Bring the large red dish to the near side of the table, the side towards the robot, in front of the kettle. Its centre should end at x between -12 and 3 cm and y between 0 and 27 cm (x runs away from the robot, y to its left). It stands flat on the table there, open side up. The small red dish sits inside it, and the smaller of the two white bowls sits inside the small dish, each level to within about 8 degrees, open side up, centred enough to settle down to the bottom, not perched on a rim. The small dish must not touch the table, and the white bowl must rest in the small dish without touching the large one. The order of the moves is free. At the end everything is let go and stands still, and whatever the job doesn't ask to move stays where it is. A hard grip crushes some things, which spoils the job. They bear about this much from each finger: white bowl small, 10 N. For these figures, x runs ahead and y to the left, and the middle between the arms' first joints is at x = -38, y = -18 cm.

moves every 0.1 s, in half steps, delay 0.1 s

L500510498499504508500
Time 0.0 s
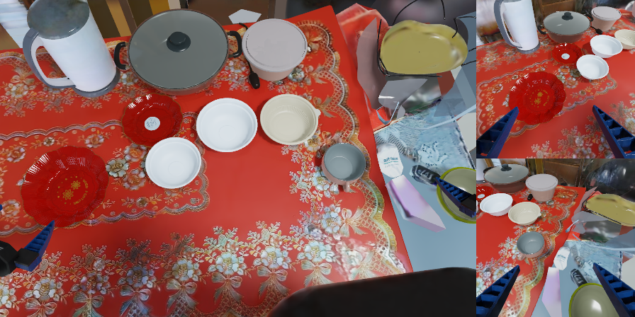C567 R607663317460560569586498551101e617637209 L405661294523557579596500472102e420637185

L499518496500508514500
L499536494499514528483
L495550491498518538483
L500562490497524544473
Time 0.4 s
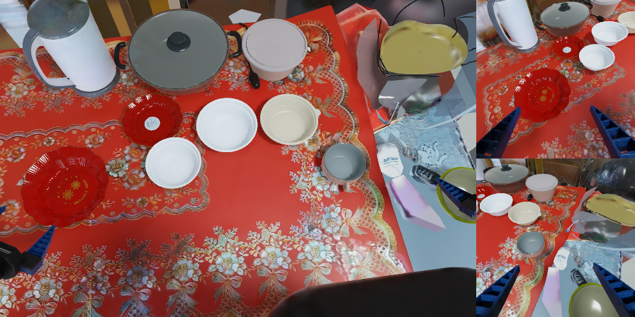C567 R607663317460560569586498551101e617637209 L405668293519562576591518463086e421637184

L498566489498526548481
L498568487497526550473
L498568486496526550481
L500568488496526550466
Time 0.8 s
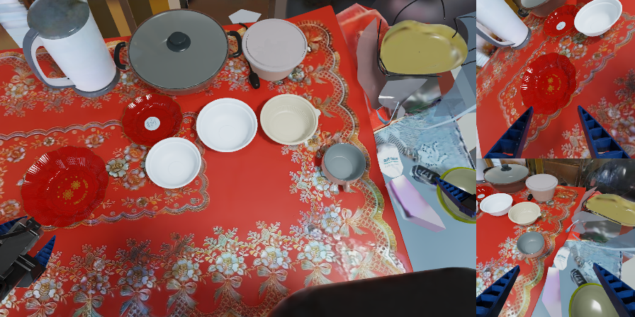C567 R607663317460560569586498551101e617637209 L403679291510567573573545448057e423638182

L501568492497526550474
L501566496497526550486
L500564498497526550500
L499556504497524544500
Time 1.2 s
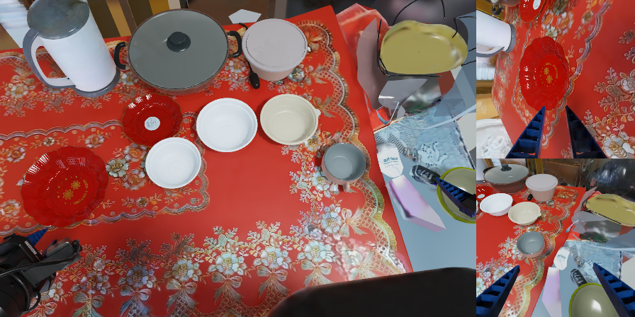C567 R607663317460560569586498551101e617637209 L402693291495570571534568436027e428640180

L501550506496520536500
L500532512498514526500
L502520513499510518500
L501508508500504510500
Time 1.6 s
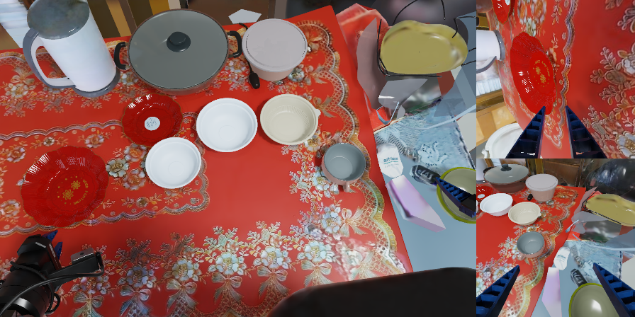C567 R607663317460560569586498551101e617637209 L402700292489570571514571431027e430642180

L500504502
hold
hold
hold
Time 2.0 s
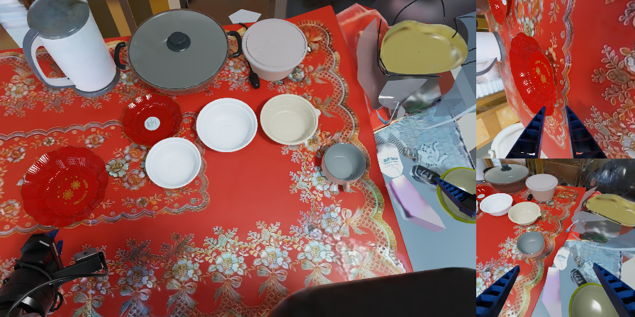C567 R607663317460560569586498551101e617637209 L402701292488570571511572431027e431644182

L498514512
L496526524
L498532534
L498534538
L496532536
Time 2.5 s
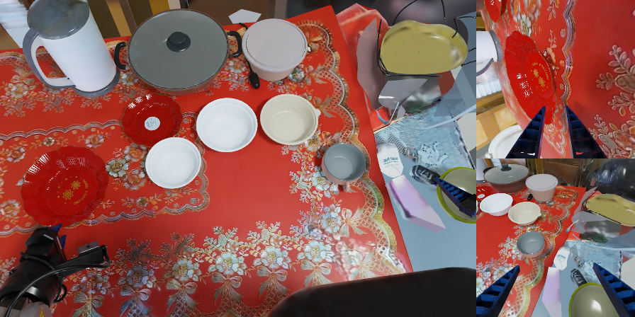C567 R607663317460560569586498551101e617637209 L401706297488570571511572431027e431645186

L497528532
L498522524
L499516520
L498510510500502500474
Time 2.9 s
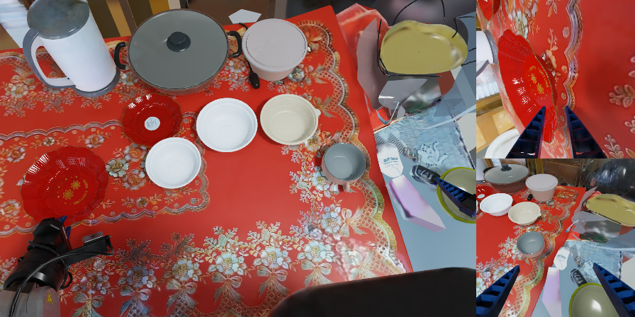C567 R607663317460560569586498551101e617637209 L400711303488570571512572431027e430648192

L501502504500502500474
L500500500500500500486
hold
hold
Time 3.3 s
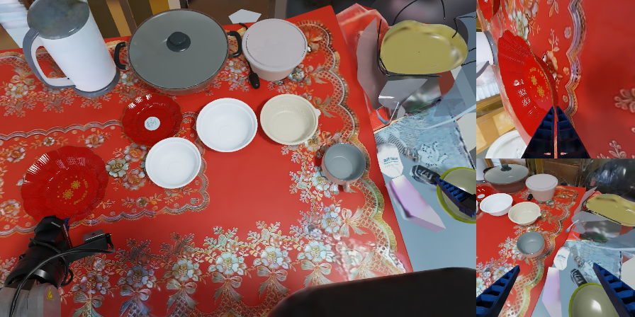C567 R607663317460560569586498551101e617637209 L400712304488569571511572432003e430648193

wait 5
L503486492
L507470485
L510456475
L513446470
L508466479
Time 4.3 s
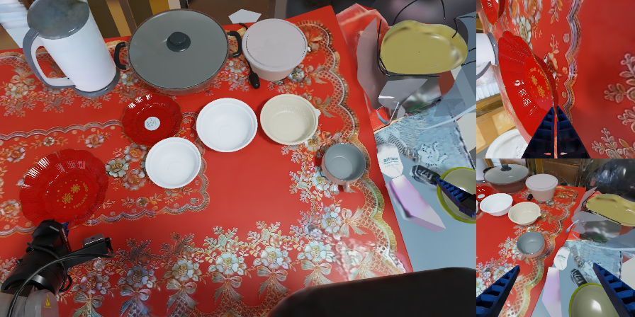C567 R607663317460560569586498551101e617637209 L403705299489570570512571431003e430647189

L499486494
L497494504
L497492506
L497492506
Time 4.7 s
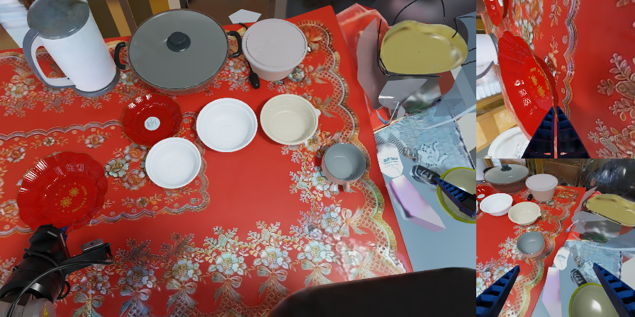C567 R607663317460560569586498551101e617637209 L403704297489570570512571431003e431646186

L497492506
L499494506
L499494504
L500496502
hold
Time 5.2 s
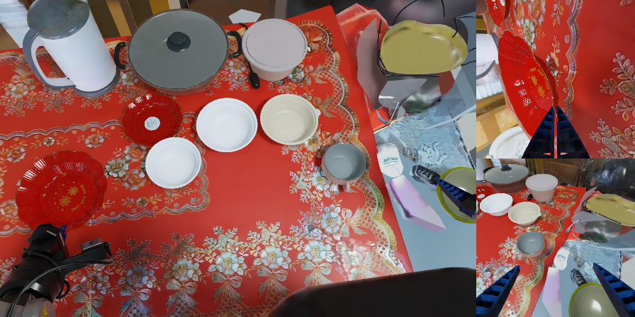C567 R607663317460560569586498551101e617637209 L403704298488570571511572431003e431646186

hold
hold
L512500480500508500499
L521502459502514500499
L536510421500522500499
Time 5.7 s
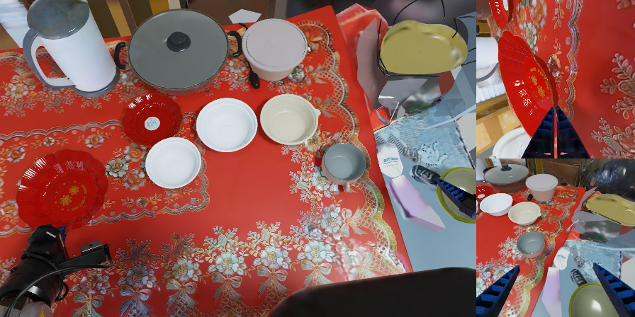C567 R607663317460560569586498551101e617637209 L404703296491569572509573432003e430643183

L548514395500530500499
L541532405498526502499
L529548426496518499499
L519544461498508498499
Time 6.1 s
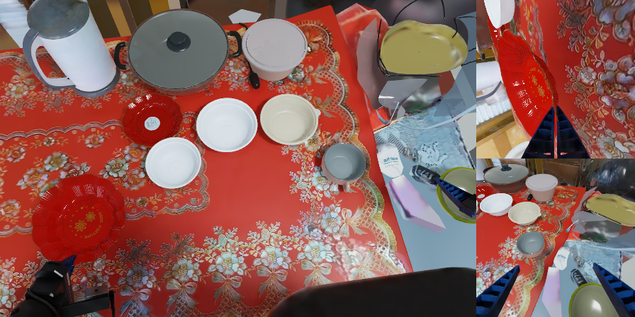C567 R607663317460560569586498551101e617637209 L412706280504567574495574433003e425630171

L506540477
L503522492498500500518
L502508498498502500518
L502502500498500500513
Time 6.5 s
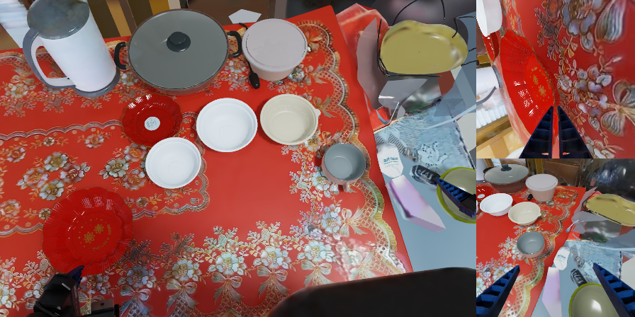C567 R607663317460560569586498551101e617637209 L413711277505568573494574433017e422628170

L503504496
L503506496
L501504496
L501504496
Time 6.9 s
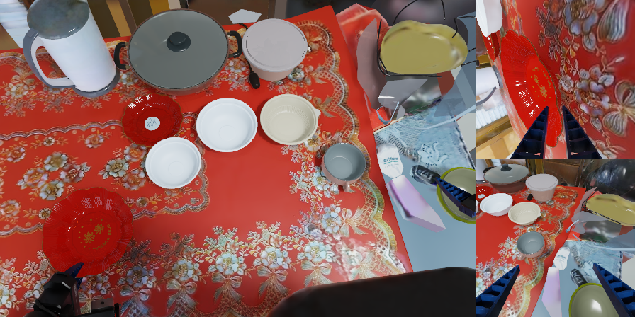C567 R607663317460560569586498551101e617637209 L413711277505568573494573432019e422627170

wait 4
L501486484
L499472469
L498452473500502500500
L502440488
L517454545502504500500
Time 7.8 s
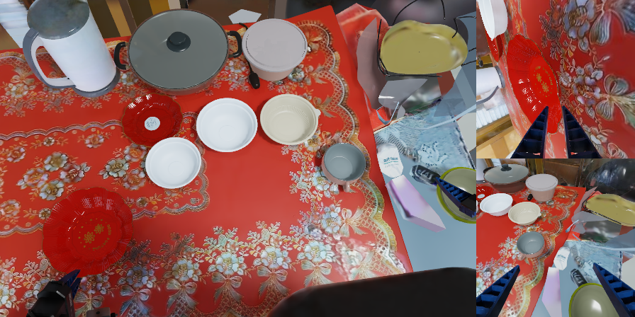C567 R607663317460560569586498551101e617637209 L414705272506568573494573432019e422624167

L528474596502508502500
L538482632504508501500
L538486636504508501500
L542494633502508498500
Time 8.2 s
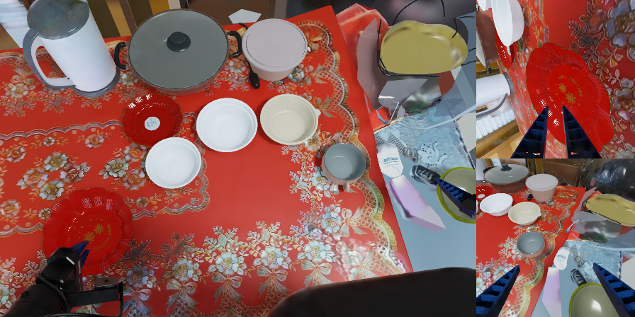C567 R607663317460560569586498551101e617637209 L419701290509569572491572432019e423633177

L542494633502508498500
L542494633502510500500
L542494631502510500500
L543496629502508498500
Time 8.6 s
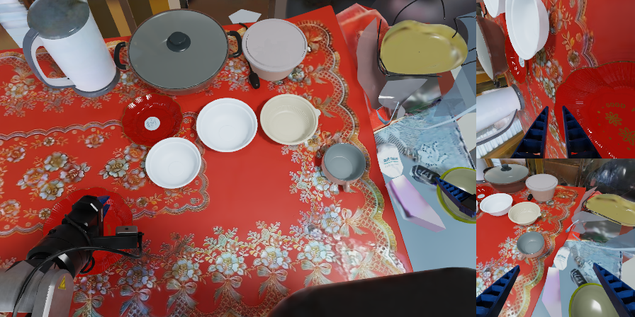C567 R607663317460560569586498551101e617637209 L427701316513569571487573432019e422644200

L543502627502508498500
L536512610502508500500
L530516595500506500500
L521520565
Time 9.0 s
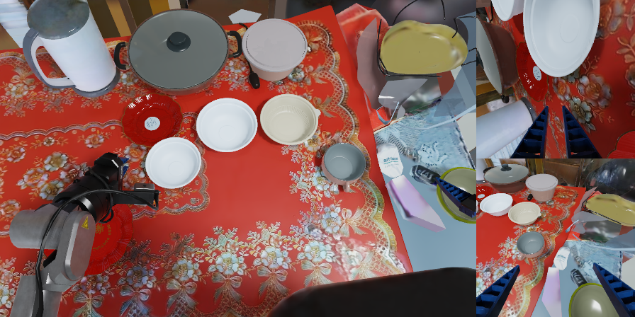C567 R607663317460560569586498551101e617637209 L434703338517569571484573433019e425646222

L517516545502504498500
L507512519
L501504506
L501498504
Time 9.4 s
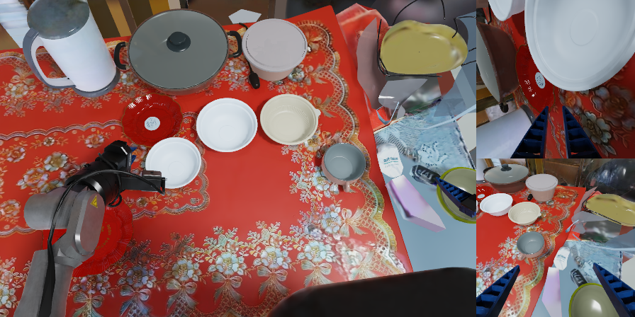C567 R607663317460560569586498551101e617637209 L437706346519568571483573434019e427646231

hold
hold
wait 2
L506514515
L511530530
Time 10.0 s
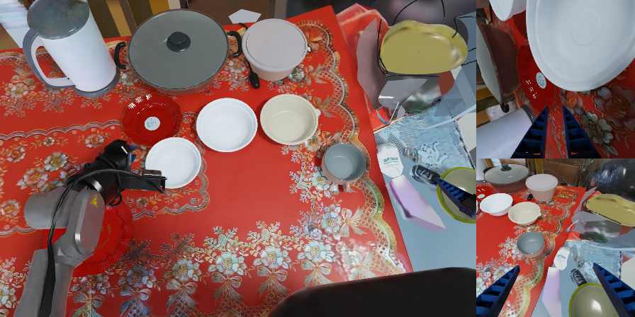C567 R607663317460560569586498551101e617637209 L437706347519568571483573434019e428646233

L516536539
L513536541
L511528532
L508520524
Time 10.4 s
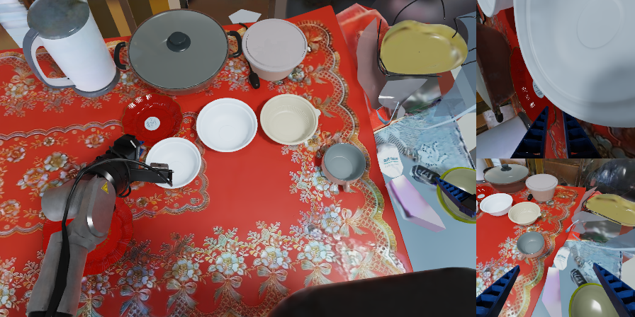C567 R607663317460560569586498551101e617637209 L439714354519568571483573434019e433644241

L502510513500500500481
L501502506500500500481
L500500502500500500493
hold
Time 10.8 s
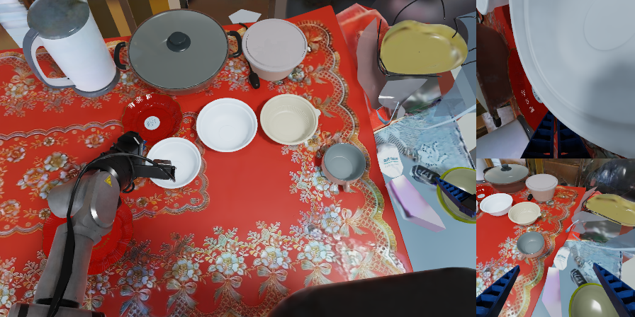C567 R607663317460560569586498551101e617637209 L440715356519568571483574435004e435643245

hold
hold
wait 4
L493478493
L488454488
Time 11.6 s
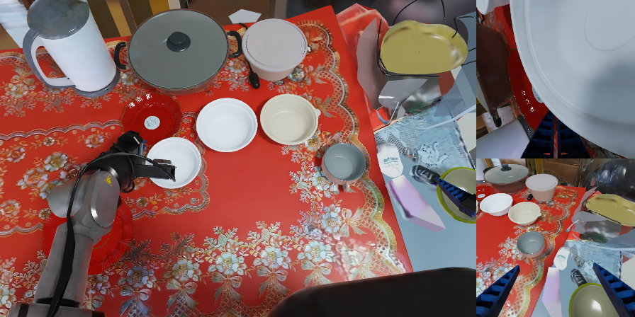C567 R607663317460560569586498551101e617637209 L440715356519568571483573434003e434643244

L477432482
L473418481
L480446488
L490480498
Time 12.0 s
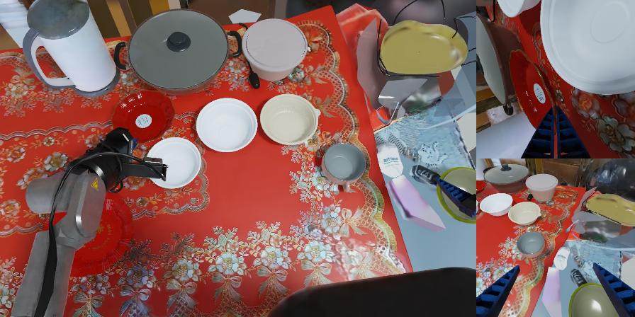C567 R607663317460560569586498551101e617637209 L436702352519568571483573434003e428643238

hold
L500496502
L500496502
L500496502
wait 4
L496498487500498502498
L492498474
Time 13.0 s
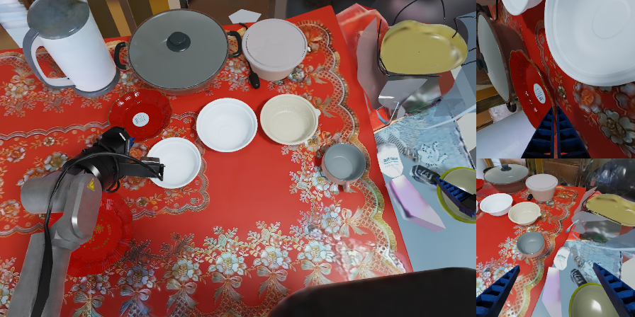C567 R607663317460560569586498551101e617637209 L436702352519568571483573434003e427643236

L483498446498496502498
L472494426498494502498
L466494401497494504498
L461494386495492503498
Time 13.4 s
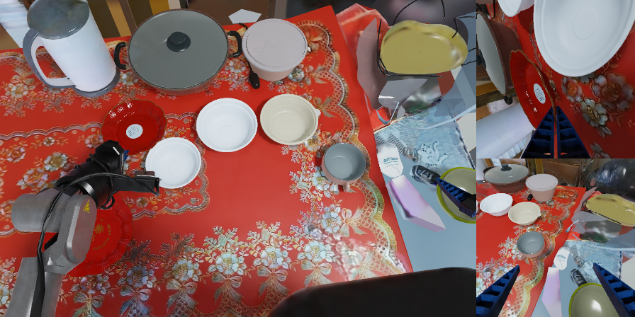C567 R607663317460560569586498551101e617637209 L432700338516569571484573433003e423645222

L458496377495492505498
L458494379495492505498
L460494378495492503498
L460494378495492503498
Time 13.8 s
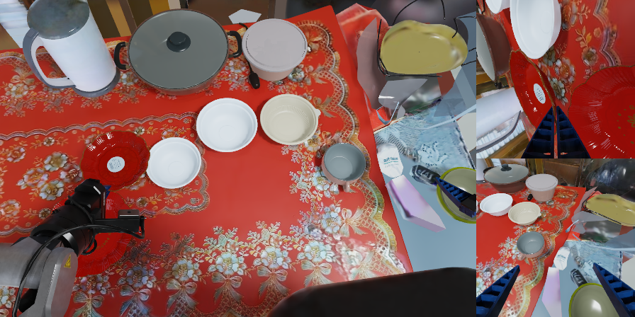C567 R607663317460560569586498551101e617637209 L425698314510571569486570430003e420642200

L462494378495492503498
L462494378495492503498
L466514393495492503498
L470534405497494504498
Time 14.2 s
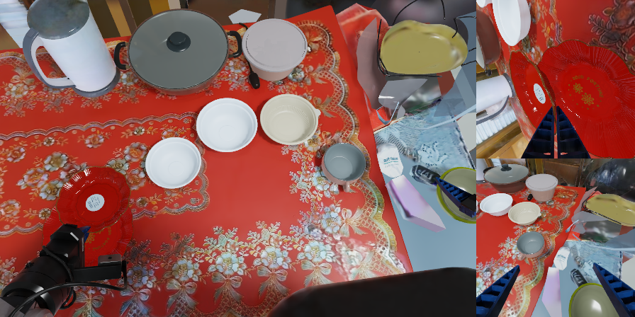C567 R607663317460560569586498551101e617637209 L418697293505573568488568428003e420635182

L482546438
L488554461498496500498
L498544486
L501536494
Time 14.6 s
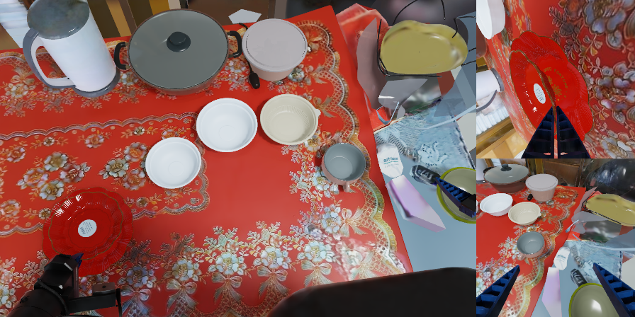C567 R607663317460560569586498551101e617637209 L414706282502574568489567427003e423632173

L500518500500500500514
L502506502500500500509
L502500502500500500505
hold
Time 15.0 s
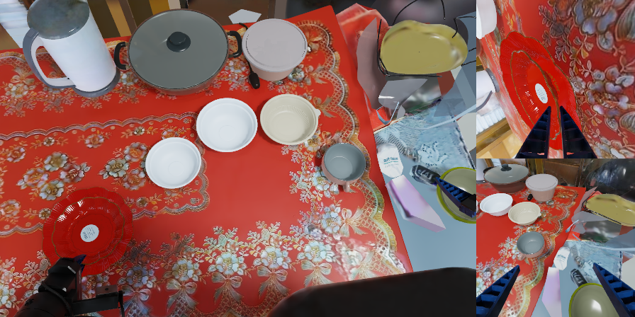C567 R607663317460560569586498551101e617637209 L414709281502574567489567427012e424633174

hold
hold
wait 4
L499498496492500501500
L500496490482500501500
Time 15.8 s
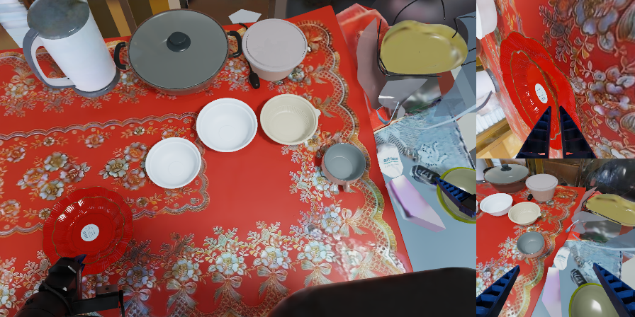C567 R607663317460560569586498551101e617637209 L415709281502575566490566425011e423633175

L496492485473500503500
L494488485469502505500
L494484487473502503500
L496480489479502505500
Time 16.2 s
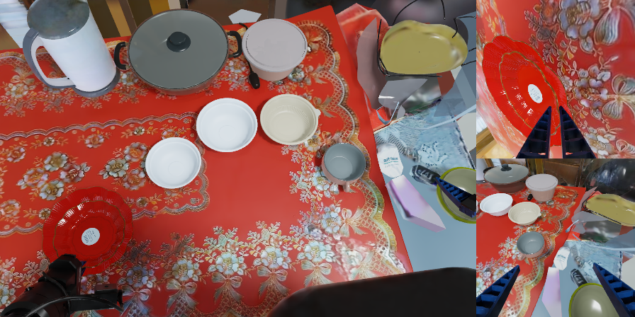C567 R607663317460560569586498551101e617637209 L415708278501586551489550414011e420632178

L503470494489502502500
L510458504
L535460532498504500500
L559468557496506497500
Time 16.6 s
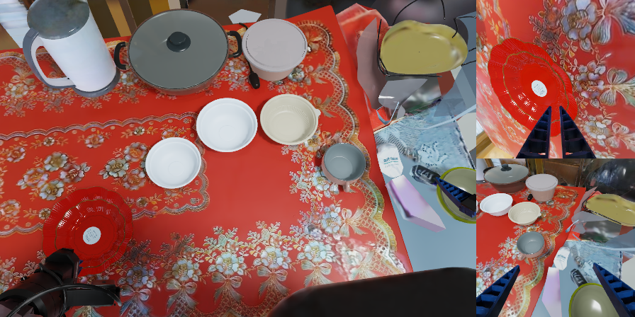C567 R607663317460560569586498551101e617637209 L417702278501590543488543411011e416632185

L579472585500510498514
L584480588500510498514
L592482591499510496508
L590482590498510498500e495512623
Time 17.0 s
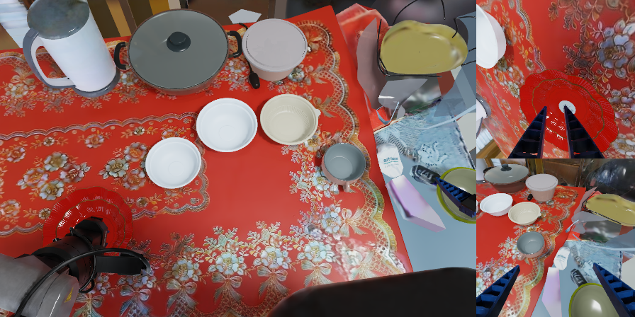C567 R607663317460560569586498551101e617637209 L432697293505590542484543411023e415638200

L588484592500510498500e497498623
L582488587498510500500
L570500575498508500500
L562508567498508498500e520492583
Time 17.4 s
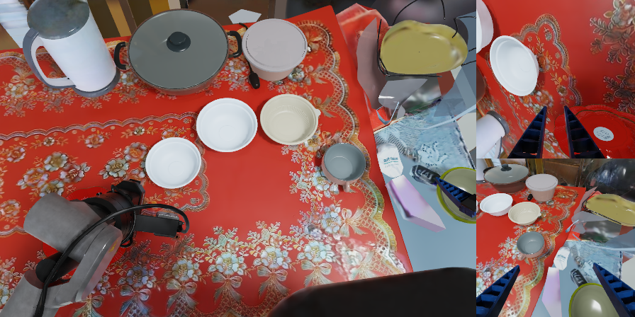C567 R607663317460560569586498551101e617637209 L449695311509591541479542412024e417640223

L535520543e503482555
L517522529
L505518509
L502506502
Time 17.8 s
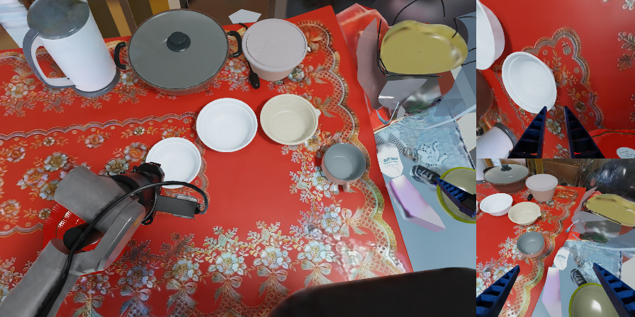C567 R607663317460560569586498551101e617637209 L456698319510591540478541412024e419639234

hold
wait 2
L501518506
L504532513
L507544515
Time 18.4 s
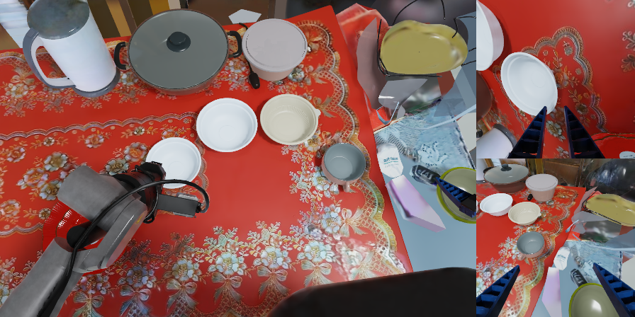C567 R607663317460560569586498551101e617637209 L456700320510591540477542412024e420639235

L509546520e511500516
L507544517e509500518
L504538515
L502530511
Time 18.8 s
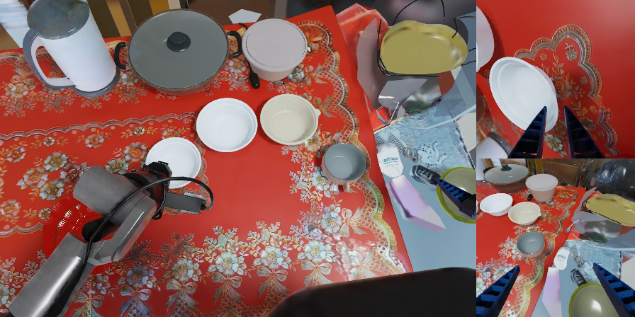C567 R607663317460560569586498551101e617637209 L457710324510591540478541412024e423640237

L505524509
L503512505500502500482
L502504500500502500482
L500502500500500500491
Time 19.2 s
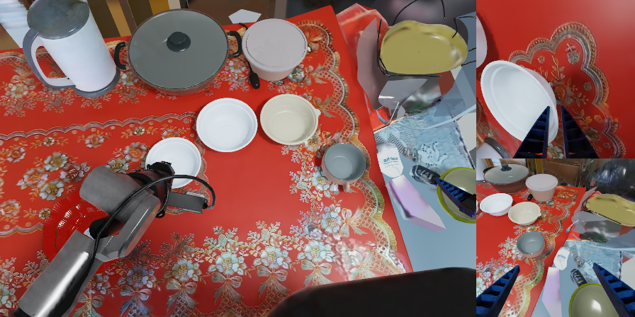C567 R607663317460560569586498551101e617637209 L458713325511591540477542412004e425641238

hold
hold
hold
hold
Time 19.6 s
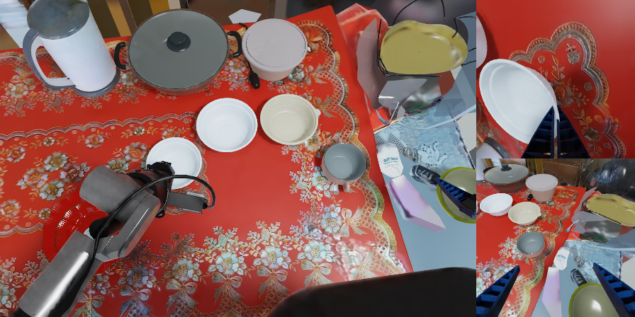C567 R607663317460560569586498551101e617637209 L458713325511591540477542412003e425641238

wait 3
L493476493
L486454485
L477432482
L471424477
